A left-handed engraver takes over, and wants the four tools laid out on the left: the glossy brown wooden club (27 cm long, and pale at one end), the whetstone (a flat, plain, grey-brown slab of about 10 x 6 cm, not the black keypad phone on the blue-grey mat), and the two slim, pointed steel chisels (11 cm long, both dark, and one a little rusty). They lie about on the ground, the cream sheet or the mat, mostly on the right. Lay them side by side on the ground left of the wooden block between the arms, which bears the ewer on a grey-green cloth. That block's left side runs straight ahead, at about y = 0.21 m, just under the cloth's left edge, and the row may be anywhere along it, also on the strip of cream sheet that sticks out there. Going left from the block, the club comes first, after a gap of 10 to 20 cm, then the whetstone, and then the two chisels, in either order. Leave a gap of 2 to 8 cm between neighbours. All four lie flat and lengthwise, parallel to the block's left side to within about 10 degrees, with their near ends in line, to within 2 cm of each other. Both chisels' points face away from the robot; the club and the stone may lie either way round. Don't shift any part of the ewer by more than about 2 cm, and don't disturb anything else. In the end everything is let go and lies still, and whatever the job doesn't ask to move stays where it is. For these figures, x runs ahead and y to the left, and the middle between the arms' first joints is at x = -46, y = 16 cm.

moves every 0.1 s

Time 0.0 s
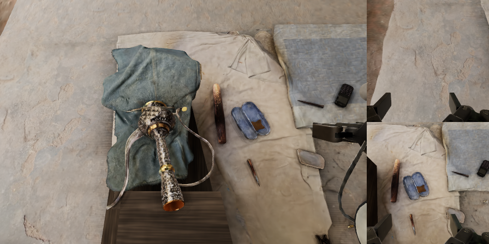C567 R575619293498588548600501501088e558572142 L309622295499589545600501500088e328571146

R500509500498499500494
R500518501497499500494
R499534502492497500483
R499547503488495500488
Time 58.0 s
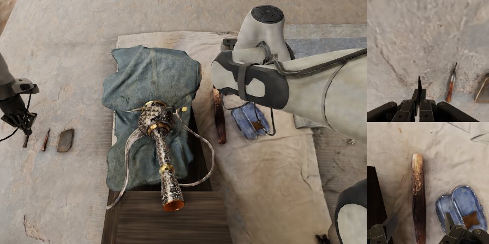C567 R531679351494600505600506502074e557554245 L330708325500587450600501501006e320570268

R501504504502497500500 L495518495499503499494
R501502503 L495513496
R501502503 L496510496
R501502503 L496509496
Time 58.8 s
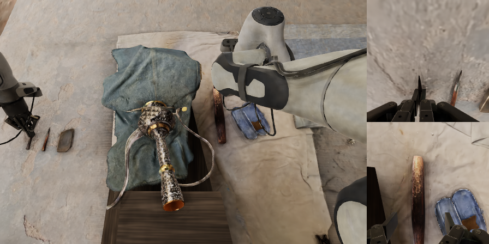C567 R532679352494600507600506504074e558554246 L330713325500587450600501501006e320573270

L497505497
L497504497
L497503497
L498502498
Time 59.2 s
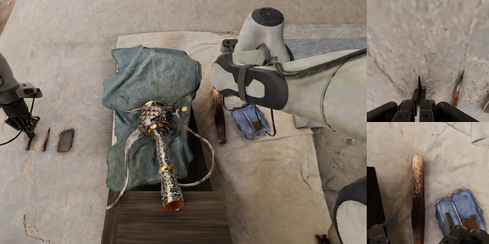C567 R532680352494600507600506504074e558554246 L329714324500586450600500500006e320573270

hold
hold
hold
hold
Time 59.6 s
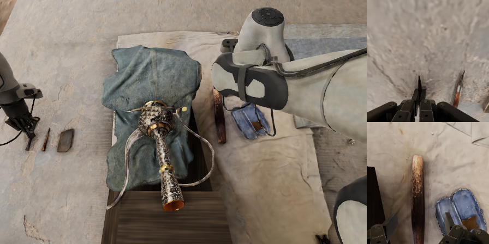C567 R532680352494600507600506504074e558554246 L329714324499586449600500499006e320573270

hold
hold
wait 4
L500499500500500500518
L500499500500500500518
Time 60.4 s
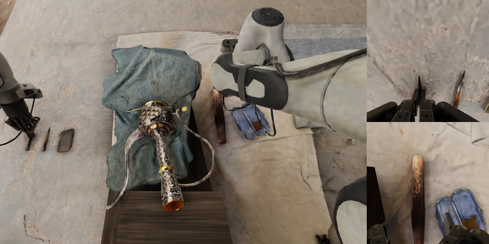C567 R532680352494600507600506504074e558554246 L329714324499586449600500499012e320573270

L500499500500500500518
L500499500500500500506
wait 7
R496509500 L500495500
R493518500 L500491500
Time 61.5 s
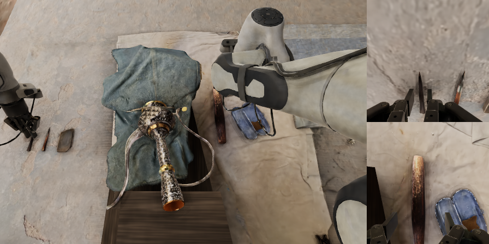C567 R531680352494600507600506504074e557555247 L329714324499586450600500499024e320573270

R489536501 L500482501500500500509
R486550502 L500474500500500500509
R485561502 L501464501501500499513
R484566502 L501458501502500499505
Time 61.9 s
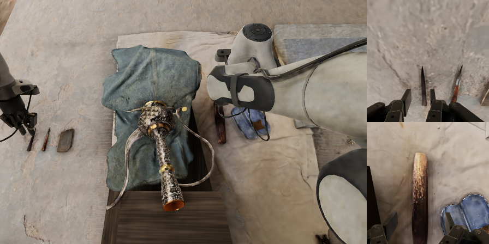C567 R528694352493600507600506506074e557560253 L328708326498587451600501498035e321570268

R487558502 L503455501503499499500
R490549504 L504454500504499498500
R495534505 L505455498505499498500
R498524506 L506456496506499497500
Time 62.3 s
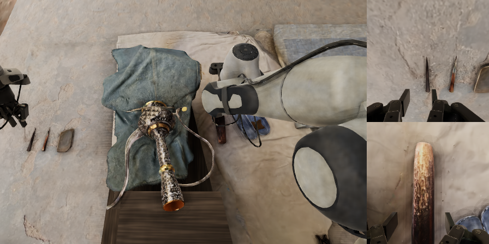C567 R524709352492600506600507506074e555567262 L327695330497590456600503497037e321564262

R501516505500502498500 L507460495505498497500
R502511504501502497500 L507463494504498497500
R502508503501502497500 L506471493503498496500
R501506501 L507477493502498496500
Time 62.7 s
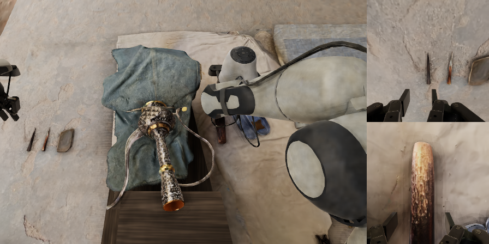C567 R524713353493600506600507505074e554570264 L328684331496592462600503498037e322559255

R501505500 L506487492500498496500
R502504500 L506494491499498496500
R503504501 L506498491499498496500
R503503501 L506500491499498496500
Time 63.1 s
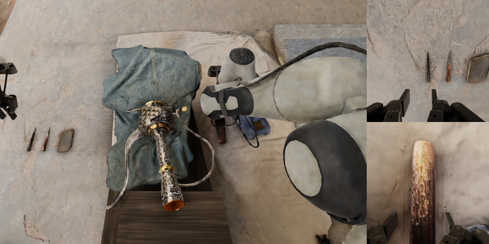C567 R524714353493600506600507505074e554570265 L328681331496593462600503498037e323557253

R503503501 L506500491499498496500
R502502501 L506499492499498496500
R502501500 L504499494
R502501500 L502498496
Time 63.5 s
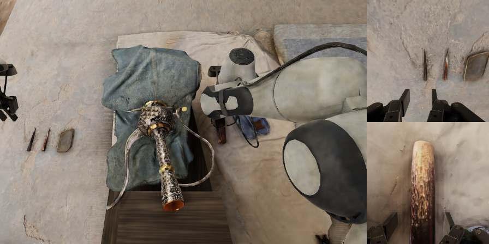C567 R524714353493600506600507505074e554571265 L329682330500592461600500499037e322557253

R502501500 L501498498
hold
hold
hold
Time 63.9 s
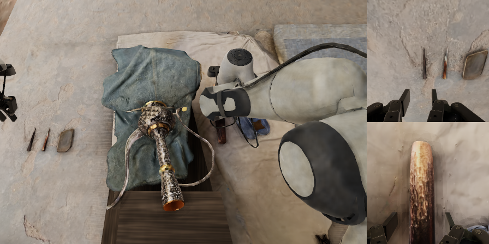C567 R524715353495600507600505504074e552571265 L329681329500592462600499499037e322556252

hold
hold
hold
hold
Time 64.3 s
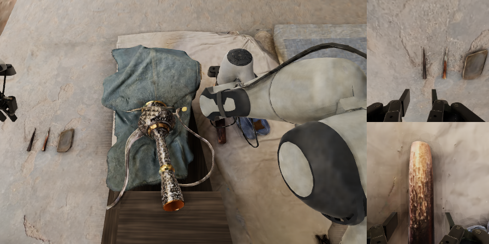C567 R524715354495600507600505504074e552571265 L329681329500592461600499499037e322556252

hold
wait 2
R500500499500500501460
R500500499500500501460
R500500499500500501460
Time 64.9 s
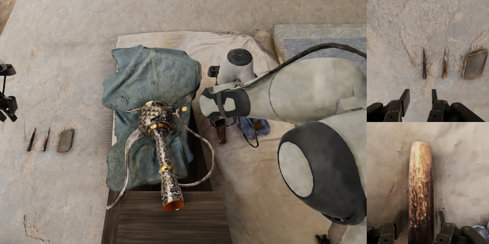C567 R524715354495600507600505504046e552571265 L329681329500592462600499499037e322556252

R500500499499500501460
R500500499499500501462
R500500499499499501462
R500500499499499501462
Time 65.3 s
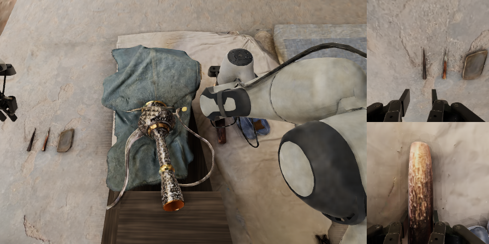C567 R524715354495600507600505503038e553571265 L329681329500592462600499499037e322556252

hold
hold
hold
hold
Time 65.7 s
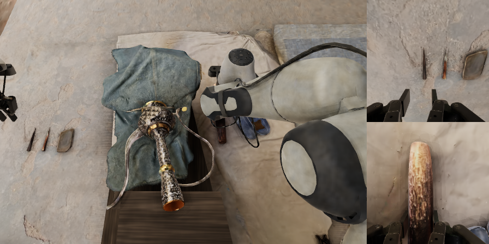C567 R524715354494600507600505504038e553571265 L329681329500592462600499499037e322556252

R501495498 L505496501500499501500
R503491498 L511491501499497501500
R506479498 L521482501499493501500
R510468497500501500490 L531472501499488501500
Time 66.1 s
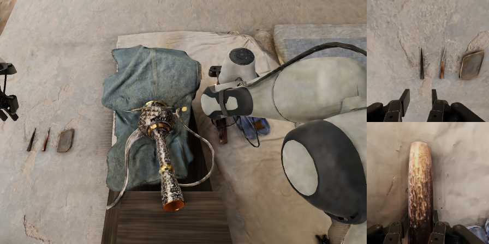C567 R525714354494600506600505505038e554570264 L332680330502592462600499502037e322556252

R514450497500503500490 L541460501498481501500
R516435495500505500490 L547450500497477501500
R518420491500510500490 L549444499497473501506
R520410488501514500490 L550442499496471502506
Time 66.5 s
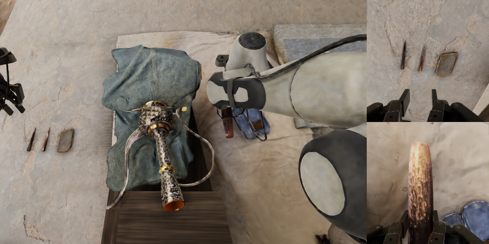C567 R531699355495600506600505500038e556563257 L346668332512591461597498525040e324555250

R522405486501520500490 L549443498496470502514
R523404484501525500490 L549445498496470501508
R524406484500529500490 L550446498496470501515
R523408485500531500490 L549447497496470500508
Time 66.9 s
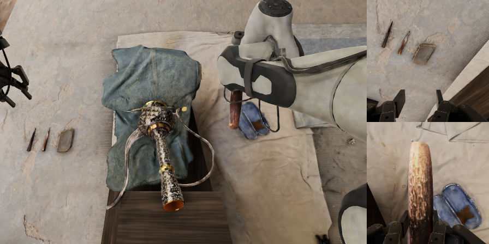C567 R538672353498600507598503479038e558552242 L361654333525590465585498553054e326553246

R522410487500532500490 L550447497496471500515
R520410490501533500490 L550447496496471500508
R514408492501533500490 L550447496496470500515
R510407494501533499490 L550447496496470500508
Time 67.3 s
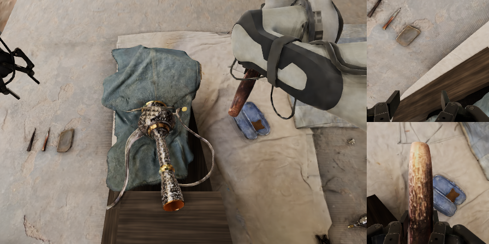C567 R544650350500600506588503453038e559547230 L374641334535589470568498573066e328551242

R496408493501532499490 L550448498497470500510
R484410493501532498490 L550449499497470500500
R461427493501532498490 L551450499498470499500
R441443493501532498490 L552451499498470499500
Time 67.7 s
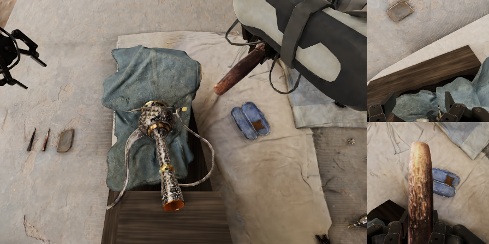C567 R539622346502600505567503426038e559545223 L392625336545587481540499591076e330548235

R425467494500532497490 L552452499498471499500
R419483495500531497490 L552453499498471499500
R417495499500531497490 L553454499498475498500
R417501504500532497490 L554455500498478498500
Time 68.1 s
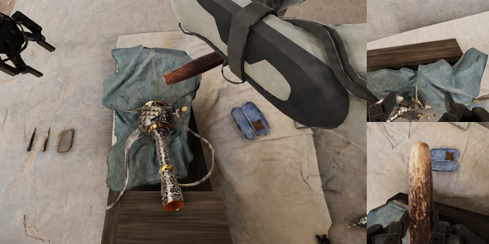C567 R514617340504600503542501409038e554546225 L407613338550586494514499599076e332547231

R418504508500532498490 L558463502498484499500
R417505510500531498490 L561470504498488499500
R417505512500527498490 L563490506498492500500
R416505513500524498490 L563509510499495501500
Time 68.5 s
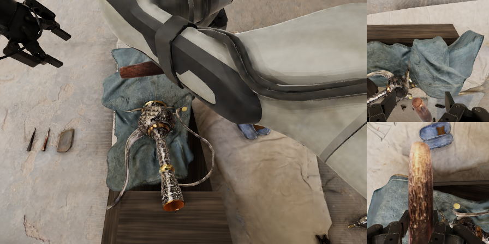C567 R488621338506600500515499401038e547550234 L425604338553585500503499600076e335547232

R421505514501519498490 L557526511499497502500
R426504515501515499490 L551536511
R440503514502510499490 L540536509
R452501514502508499490 L532532507
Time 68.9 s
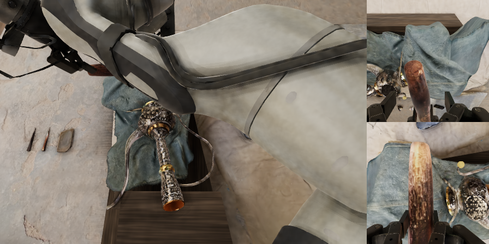C567 R467624338506600498503498400038e538558244 L439615340553585499502500600076e339551239

R471497512502506498490 L523524505
R484494510502505498490 L518518504
R493493509503504499490 L513511503
R496492507503504499490 L510507502
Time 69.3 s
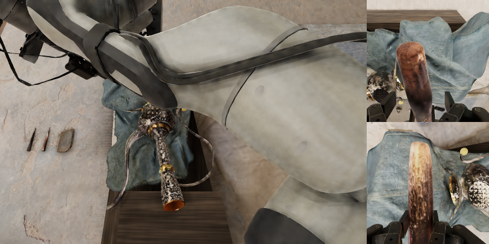C567 R462625340506600497502497400038e534562248 L444621340553585499502500600076e341553243

R497493505503503498490 L508503502
R497493504503503498490 L506501502
R497495503502503499490 L505500502
R496498502 L504499502
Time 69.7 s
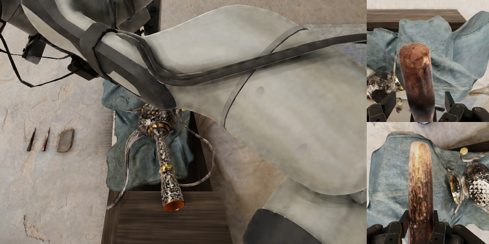C567 R462623340506600499499499400038e534562248 L445622340553585499502500600076e342553243

R498500502 L504499502
R500501502 L505499502
R501501501 L504500502
L502500501
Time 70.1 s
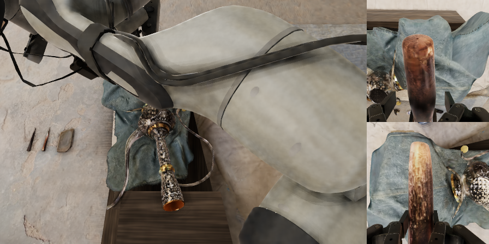C567 R461623341507600500498500400038e533562249 L446622341552586500501499600076e342554244

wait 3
L498500499
L498500499
L498500499
L498500499
L498500499
L498500499
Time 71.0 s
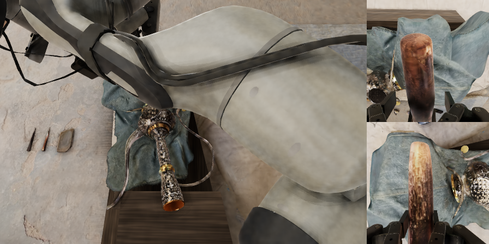C567 R461624341507600500498500400038e533562249 L446622341552586500501500600076e343554244

L498500499500501500460
L498500499500501500460
L499499499500500500460
L499499500500500500460
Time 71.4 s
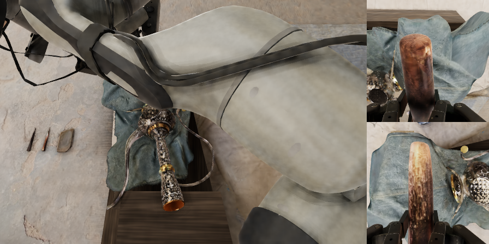C567 R461623341507600499498500400038e533562249 L446622341551586500501500600042e343554244

L499499499500500500460
L499500499500500500460
L499500499500500500460
L499500499500500500460
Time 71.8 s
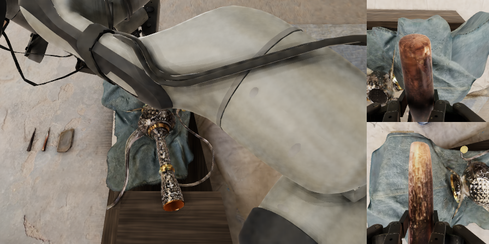C567 R461623341507600500498500400038e533562249 L446622341551586500501500600041e343554244

hold
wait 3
R501500500500500500518
R501500500500500500518
R501500500500500500518
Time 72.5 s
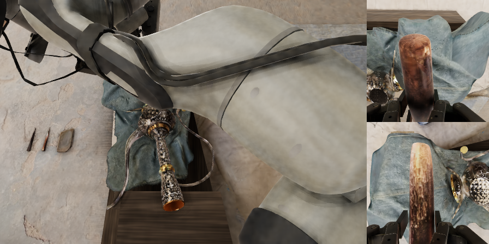C567 R462623341507600500498500400050e533562249 L446622341551586499501500600041e343554244

R500501500500500500511
R499504499 L500498501
R499507499 L501497501
R498507499 L501497501
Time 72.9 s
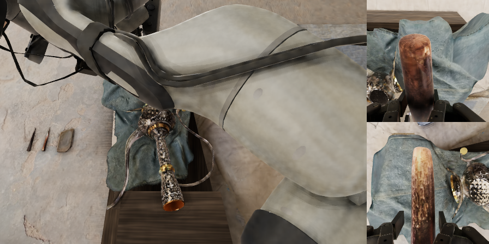C567 R462622341507600500498500400056e534562248 L445623341551586499501501600041e343554244

R498505500 L501497501
R498502501 L501497501
R497501502 L501497501
R497500502 L501498501
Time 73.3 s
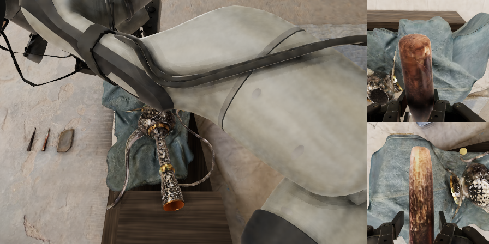C567 R462623340507600500498500400056e534562248 L445622341551586499501500600041e342554244

R499495502500499501504 L496499501
R501489501 L491500501
R507479501500500500513 L479499501500501500490
R513470501500500500509 L468499501
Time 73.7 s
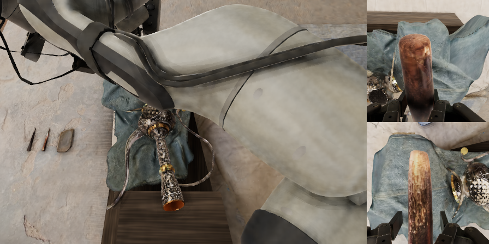C567 R462621341507600500499501400065e534561248 L443622342551586501500499600041e341553243

R529466499499500500509 L452499500499506500490
R541465499 L441498498498510499490
R552472497 L427498500498520499490
R557480495 L419498502498527498490
